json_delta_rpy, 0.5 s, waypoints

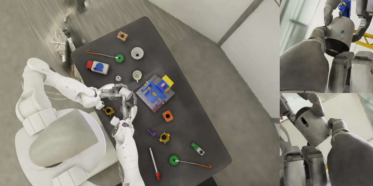R 395 95 209, 15 94 29, -62 -14 77, 53, tips -53 -66 198, -51 -130 198, -23 -77 97, -4 -81 91, 15 -88 82. L 384 118 205, 55 -74 38, 76 26 -60, 53, tips -49 68 200, -49 133 199, -21 75 100, -1 76 94, 18 83 84. Camera 385 -87 1322, 8 14 -99, 87 -50 0

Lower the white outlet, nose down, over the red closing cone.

{"right": {"rotation": {"roll": -0.1, "pitch": 0.0, "yaw": 0.1}, "grip": 0.10, "index": {"index_x": -0.2, "index_y": -0.4, "index_z": 0.0}}, "left": {"position": {"x": -0.1, "y": 0.0, "z": 0.0}, "rotation": {"roll": -0.1, "pitch": -0.1, "yaw": -0.1}, "grip": 0.79, "thumb": {"thumb_x": -4.9, "thumb_y": -11.2, "thumb_z": 0.5}, "index": {"index_x": -4.3, "index_y": 10.9, "index_z": -0.4}}}
